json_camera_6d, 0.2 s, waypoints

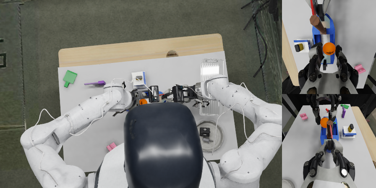R 103 14 1544, -92 16 36, -11 -98 17, 11. L 7 41 1537, 46 11 88, 10 98 -17, 39. Camera 1625, 0 -16 -99
{"right": {"position": [0.103, 0.014, 1.544], "rotation": [-0.375, -0.113, -0.920, -0.109, -0.980, 0.165], "gripper": 0.011}, "left": {"position": [0.007, 0.041, 1.537], "rotation": [0.885, -0.165, -0.436, 0.098, 0.980, -0.173], "gripper": 0.039}}

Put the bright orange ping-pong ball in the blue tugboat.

{"right": {"position": [0.103, 0.014, 1.544], "rotation": [-0.375, -0.113, -0.920, -0.110, -0.980, 0.165], "gripper": 0.000}, "left": {"position": [0.015, 0.033, 1.550], "rotation": [0.885, -0.162, -0.437, 0.094, 0.980, -0.173], "gripper": 0.000}}
